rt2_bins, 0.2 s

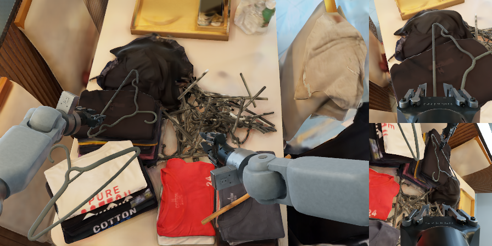R 484 -159 322, 71 24 -66, 68 -4 73, 28. L 725 125 178, 47 -39 -79, -67 -74 -4, 37. Camera 98 -4 1227, 44 -12 -89, -26 -97 0

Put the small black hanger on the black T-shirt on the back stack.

0 128 128 128 128 128 128 180 123 132 145 128 128 128 159
